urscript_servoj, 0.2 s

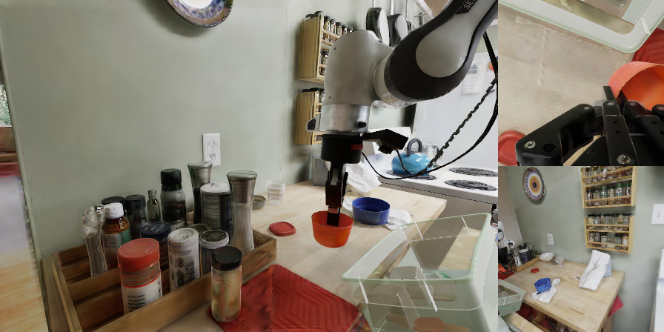R joints 29 -7 22 -150 14 148 15, 279 350 116, -4 12 -99, -37 92 13, 5. Camera 51 773 310, 74 -65 -19, -66 -75 1
servoj([0.4979, -0.1150, 0.3757, -2.6178, 0.2513, 2.5795, 0.2644])
rq_move(241)

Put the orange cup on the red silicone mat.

servoj([0.5194, -0.0025, 0.4098, -2.5173, 0.2339, 2.5903, 0.3036])
rq_move(255)
